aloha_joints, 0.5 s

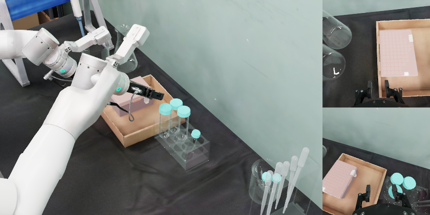R joints 50 7 -39 -68 47 56 -29, 672 -63 158, 75 12 -66, 25 -96 12, 49. L joints -51 22 53 -68 -86 47 45, 623 137 56, 57 -5 -82, -10 -99 -1, 29. Camera 80 -895 1035, 44 59 -67, 80 -60 0
[-0.886, 0.377, 0.934, -1.182, -1.505, 0.826, 0.778, 0.42, 0.868, 0.114, -0.685, -1.179, 0.820, 0.977, -0.510, 0.70]

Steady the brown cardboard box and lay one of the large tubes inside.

[-0.878, 0.369, 0.951, -1.158, -1.484, 0.807, 0.747, 0.40, 0.831, 0.017, -0.507, -1.112, 1.009, 0.923, -0.881, 0.72]
